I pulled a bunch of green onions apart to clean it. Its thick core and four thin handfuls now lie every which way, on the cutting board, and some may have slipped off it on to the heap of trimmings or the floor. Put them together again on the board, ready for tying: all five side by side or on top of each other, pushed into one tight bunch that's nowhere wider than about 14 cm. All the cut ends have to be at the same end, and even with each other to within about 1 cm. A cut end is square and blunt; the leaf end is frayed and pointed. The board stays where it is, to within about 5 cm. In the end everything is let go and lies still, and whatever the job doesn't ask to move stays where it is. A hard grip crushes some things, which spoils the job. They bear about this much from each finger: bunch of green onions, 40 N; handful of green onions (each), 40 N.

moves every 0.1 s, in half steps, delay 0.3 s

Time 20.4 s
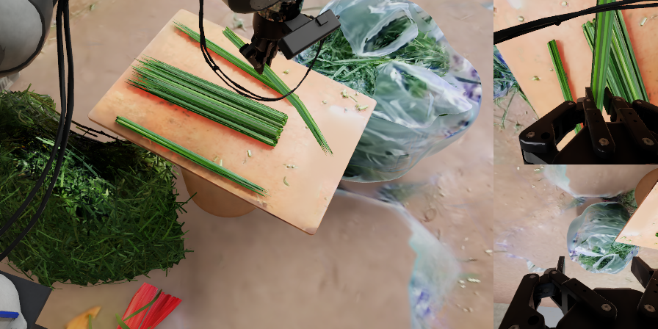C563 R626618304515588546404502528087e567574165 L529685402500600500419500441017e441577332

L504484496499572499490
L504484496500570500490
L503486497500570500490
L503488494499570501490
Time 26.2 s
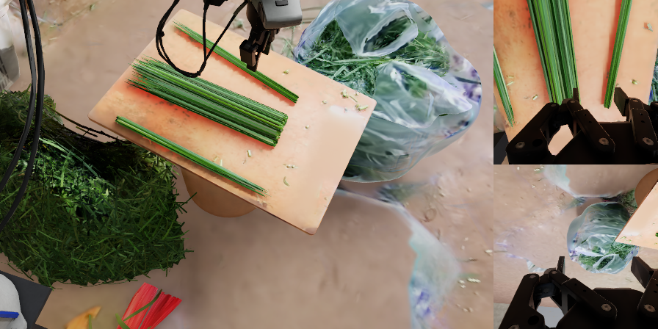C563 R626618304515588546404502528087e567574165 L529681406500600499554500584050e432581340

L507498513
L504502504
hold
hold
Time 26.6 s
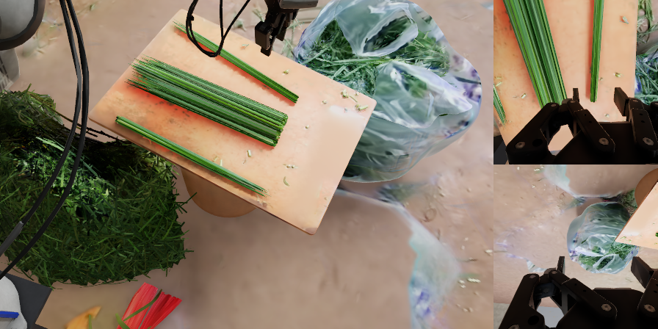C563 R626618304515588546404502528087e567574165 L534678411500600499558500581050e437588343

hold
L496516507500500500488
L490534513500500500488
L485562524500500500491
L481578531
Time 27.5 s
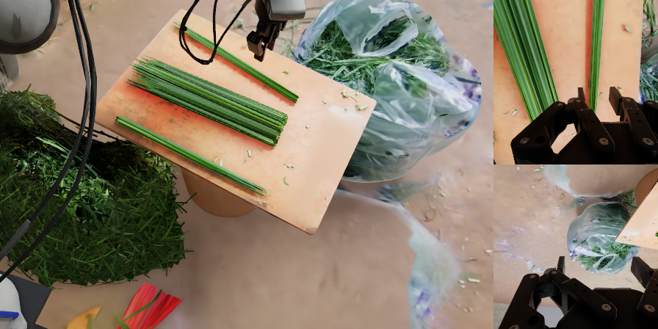C563 R626618304515588546404502528087e567574165 L529694417499600499558501581038e438595346

L500550506
L500550503
L501544501
L503534503
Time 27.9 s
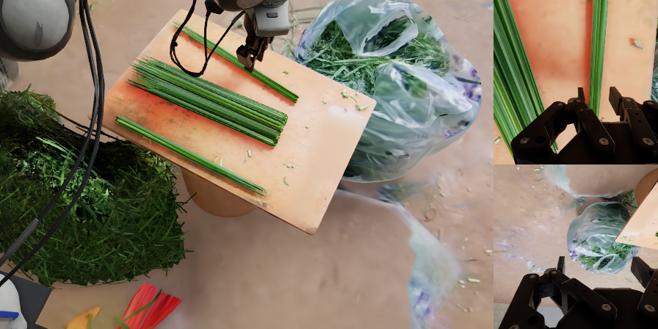C563 R626618304515588546404502528087e567574165 L527707420499600499558501581038e439602349

L503514503500498500462
L501504501500498500462
L500500500500500500466
L499500499500500500475
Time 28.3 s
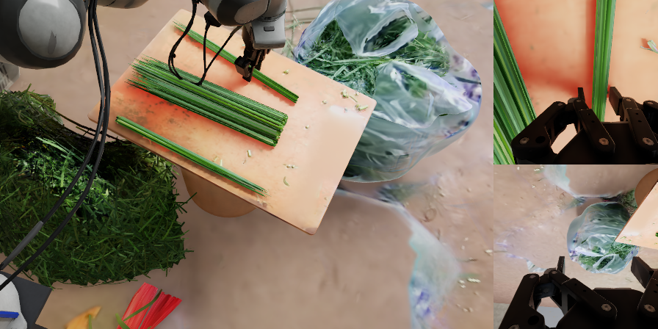C563 R626618304515588546404502528087e567574165 L527714420500600499558501581034e440605350

L499500499500500500482
L499500499500500500482
L500484497500500500482
L501466496
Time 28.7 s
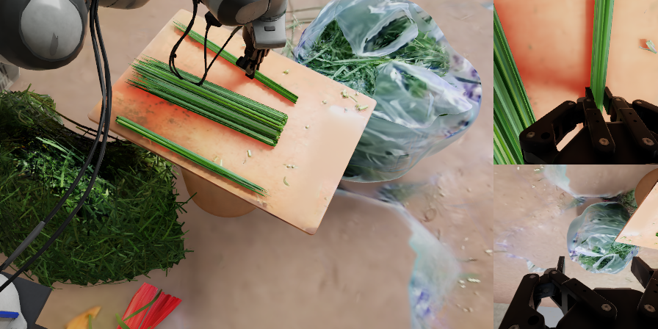C563 R626618304515588546404502528087e567574165 L527714420500600499558501582017e440605350

L501430493
L500408492
L501386482500498500490
L504378473499496499490
L512388439497488500490
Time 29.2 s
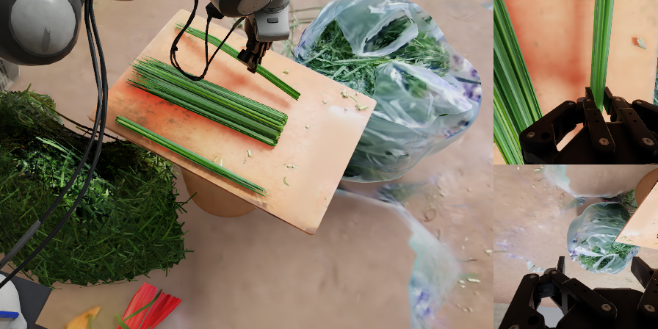C563 R626618304515588546404502528087e567574165 L528702420500600500558500582017e439598348

L515406415499480501490
L518442406500480500490
L518460415501480499490
L510478443499486499490
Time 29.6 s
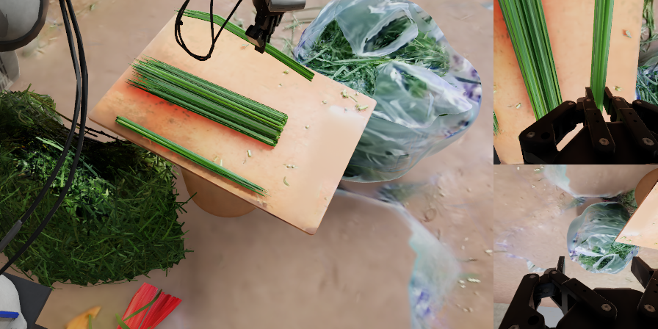C563 R626618304515588546404502528087e567574165 L529681412500600499552501585017e437586342

L508484460500492500490
L504490484
L501496493
hold
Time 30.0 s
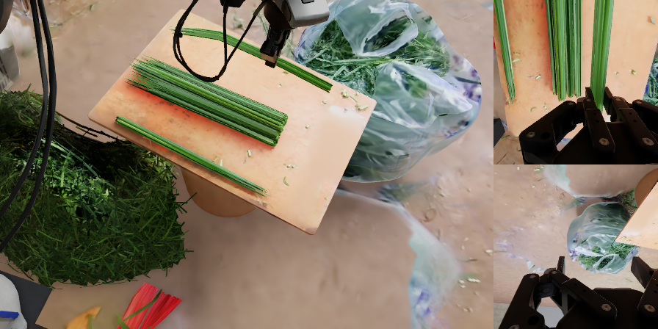C563 R626618304515588546404502528087e567574165 L532674396499600499542501591017e435576334

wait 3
L493514507
L485530516
L469558529
L462572536
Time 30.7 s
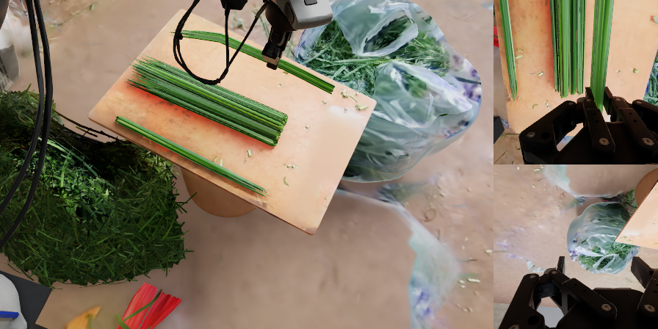C563 R626618304515588546404502528087e567574165 L532673395499600500541501591017e435575334

L457580539
L455582540
L468572530
L481564520
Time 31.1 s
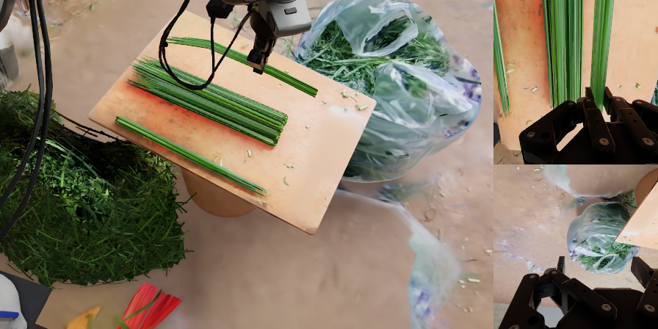C563 R626618304515588546404502528087e567574165 L526685401499600499541501591017e434578337

L495552509
L496552504
L500552503
L500554503
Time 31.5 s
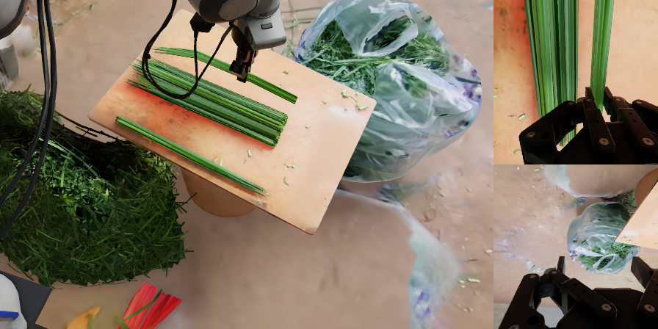C563 R626618304515588546404502528087e567574165 L520700406500600499541501591017e433583342

L501544504
L501534504
L501514504500500500514
L501502504500500500506
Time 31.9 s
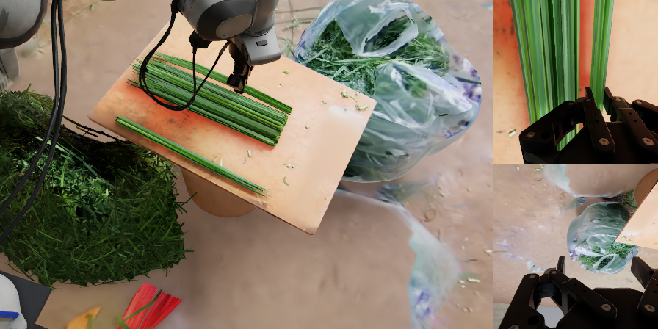C563 R626618304515588546404502528087e567574165 L520711406500600499541501591017e435588344

L501496504500500500506
hold
L500482500
L500464500
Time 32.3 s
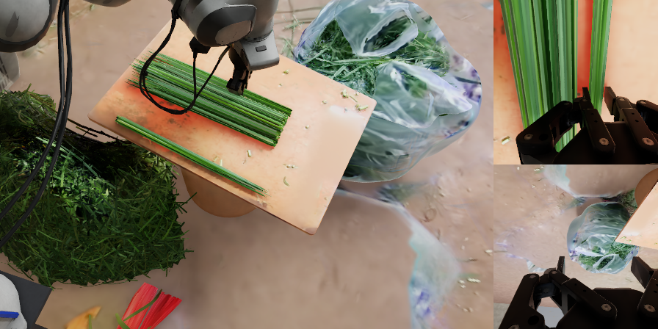C563 R626618304515588546404502528087e567574165 L520714406500600499541501591024e436590345

L490460519
L479468536
L471490553
L470500560
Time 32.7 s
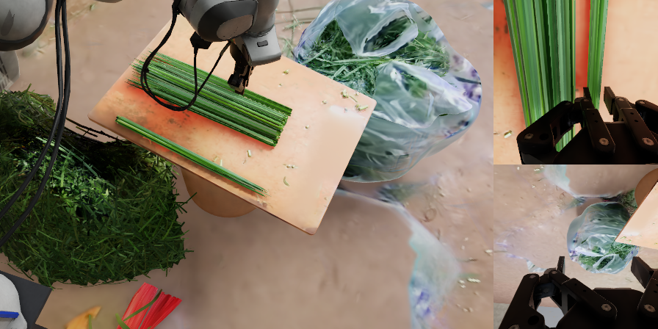C563 R626618304515588546404502528087e567574165 L520709407500600499541501591023e435589345

L478518548
L487532537
L493536510
L494530497
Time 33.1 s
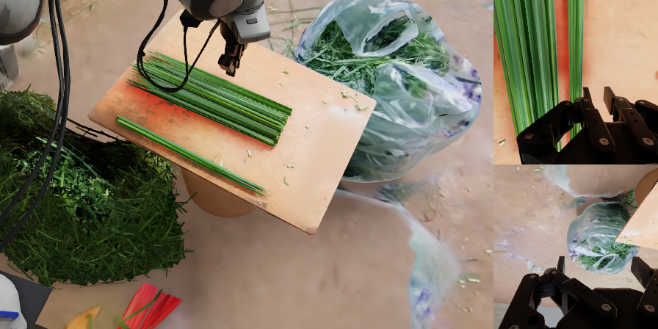C563 R626618304515588546404502528087e567574165 L514707417500600499541501591023e433590347

L493514482
L490502476
L485496475
L485498475
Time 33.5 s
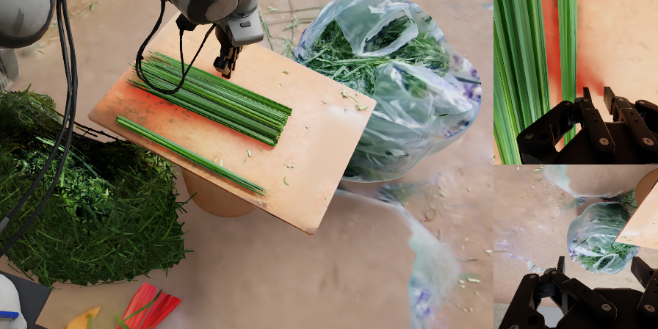C563 R626618304515588546404502528087e567574165 L513713419500600498541502591023e433594349

L493496490
L500490503
L497474503
L494460497
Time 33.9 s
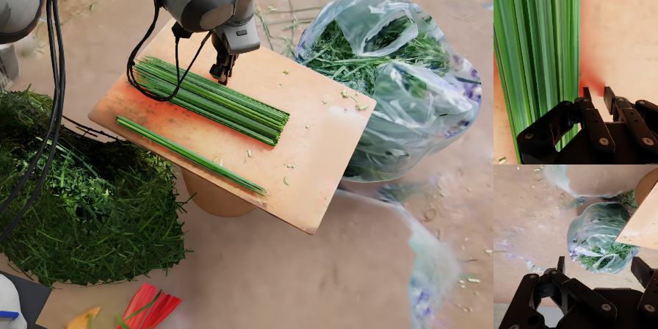C563 R626618304515588546404502528087e567574165 L511713414500600499541501591023e432590347

L488434486
L484418482
L470406465501502501526
L457406450500502500526
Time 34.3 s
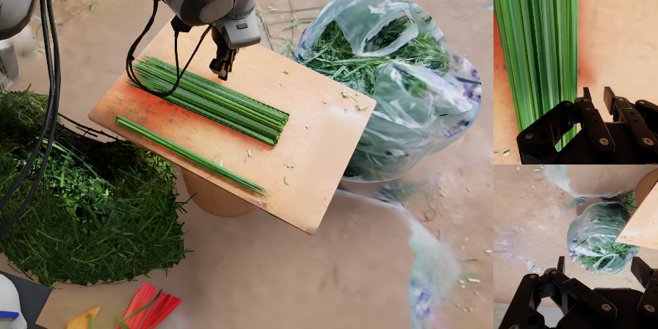C563 R626618304515588546404502528087e567574165 L510706415500600499541501591023e430585344

L438434423500502500523
L426458412500502500514
L419482402500504500505
L422484402
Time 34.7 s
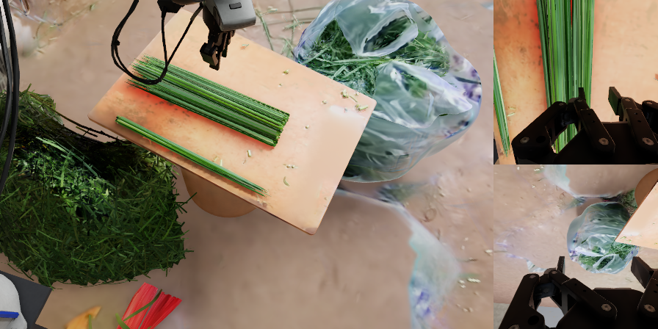C563 R626618304515588546404502528087e567574165 L502687405500600499542501591045e423570333

L422482408501504499500
L426484409
L436488422
L448490436500502500500
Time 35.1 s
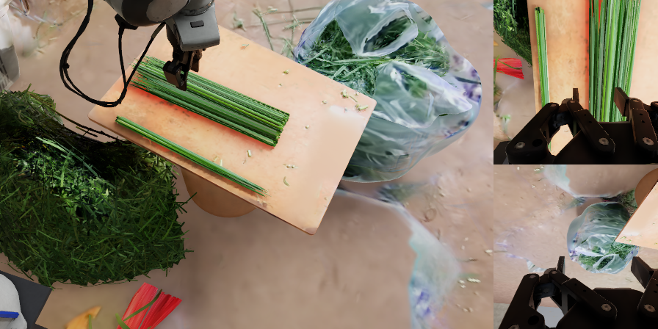C563 R626618304515588546404502528087e567574165 L488684388499600499544501590050e417557317

L468492458
L477494472
L490498487
L497500494
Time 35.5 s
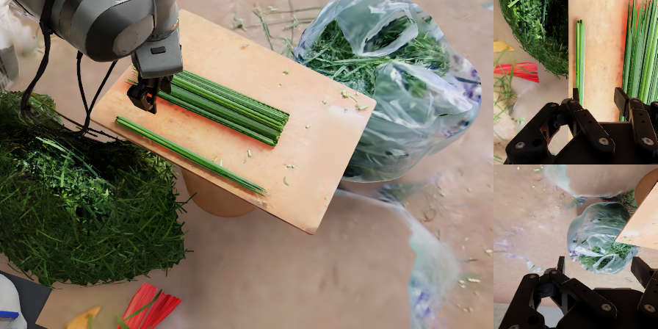C563 R626618304515588546404502528087e567574165 L476682374499600500545500589050e417550297

hold
hold
hold
L510514496499502499487
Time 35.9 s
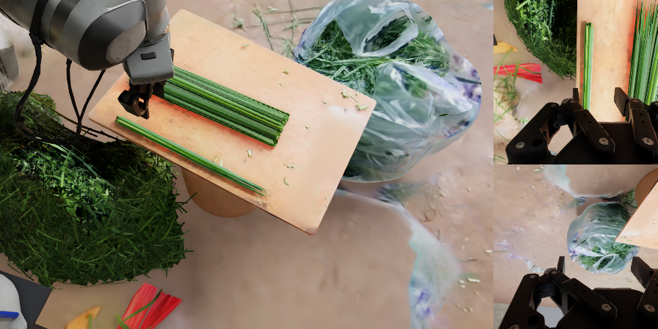C563 R626618304515588546404502528087e567574165 L474681371500600500545500589050e417549292

L517528491499500499487
L529554487500500500491
L535568484
L539576479
L535574484
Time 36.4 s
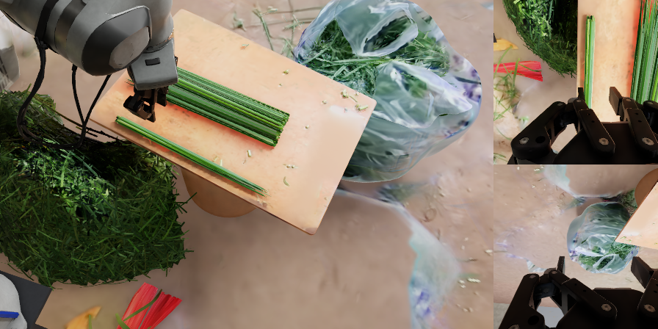C563 R626618304515588546404502528087e567574165 L477685370500600499546501589037e417550297

L523564494
L514556497
L503550503
L500550503
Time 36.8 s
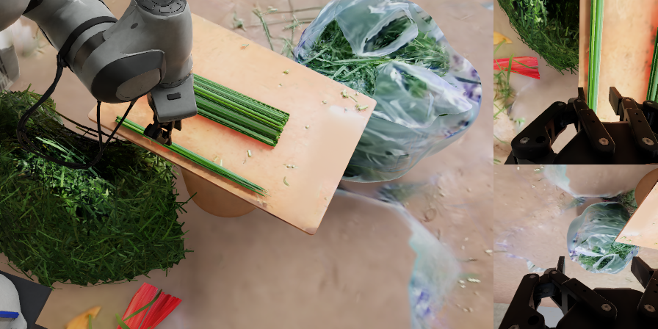C563 R626618304515588546404502528087e567574165 L485702365500600499546501589037e418555313

L500542503
L501532504
L501512504503498500463
L500504503501498501463
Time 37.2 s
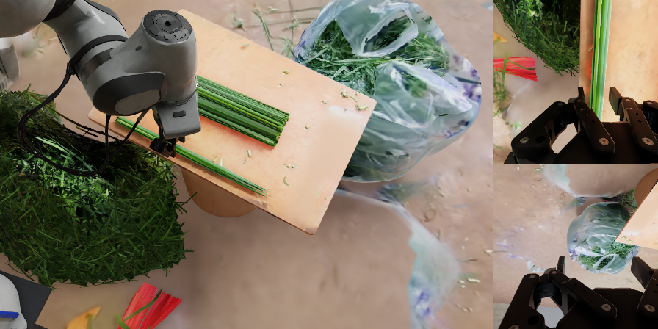C563 R626618304515588546404502528087e567574165 L485711365500600499546501589037e420560321

L499500501500500500466
L497498503500500500476
L499498501500500500483
L500498500500500500483
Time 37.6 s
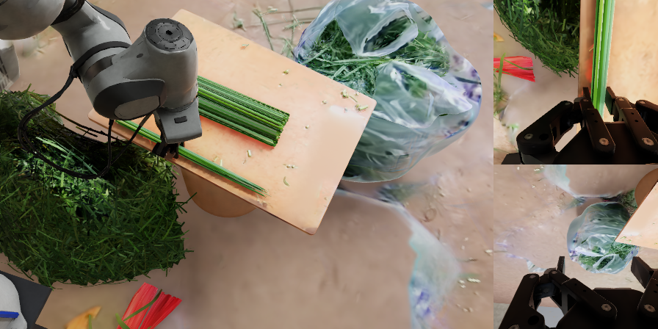C563 R626618304515588546404502528087e567574165 L485714365500600499545501589017e421562324

L500482500500500500483
L501464501500498500490
L503432503501494501490
L504414501500492500490
